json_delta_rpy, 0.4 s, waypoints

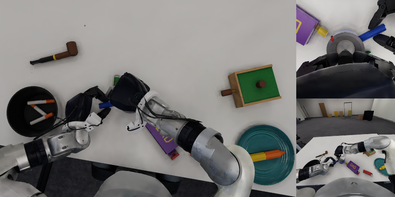R 288 85 90, -1 -1 -100, 10 100 -1, 23, tips -19 65 119, -20 103 119, -53 46 56. L 259 154 25, 26 -63 -73, 93 38 0, 15, tips 6 73 122, 12 104 121, 51 52 62. Camera 234 20 751, 10 2 -99, 22 -98 0

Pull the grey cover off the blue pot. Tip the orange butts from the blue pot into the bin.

{"right": {"position": {"x": 0.3, "y": 0.6, "z": 0.8}, "rotation": {"roll": 0.2, "pitch": 0.3, "yaw": 19.4}, "grip": 0.00}, "left": {"position": {"x": 0.6, "y": -0.3, "z": 0.1}, "grip": 0.00, "thumb": {"thumb_x": 0.0, "thumb_y": 0.1, "thumb_z": 0.0}}}
